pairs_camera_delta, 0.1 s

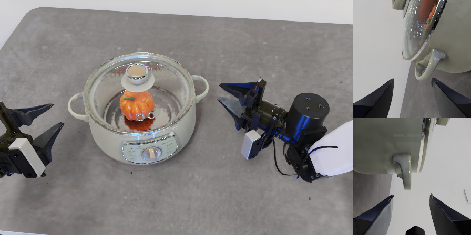R 103 -53 677, -78 -48 40, -2 -63 -78, 40. L -242 -1 605, 49 -58 65, 19 80 56, 45. Camera 623, 0 -62 -79

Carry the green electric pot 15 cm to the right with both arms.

R: position x=+0 y=+0 z=+0 grip=-1 | L: position x=-3 y=+2 z=+8 rotation rx=+7.4 ry=-2.2 rz=+7.4 grip=-3
